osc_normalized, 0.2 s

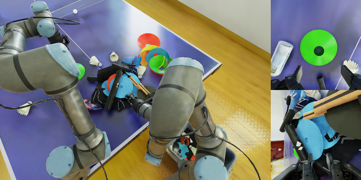R 397 65 75, 66 55 -51, -34 -38 -86, 36. L 636 507 184, -1 -1 -100, 90 -43 -1, 88. Camera -102 -10 922, 55 4 -83, 7 -100 0

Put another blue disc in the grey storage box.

[0.024, 0.020, -0.018, -0.007, -0.007, 0.010, 0.17, 0.000, 0.000, 0.000, 0.000, 0.000, 0.000, -1.00]
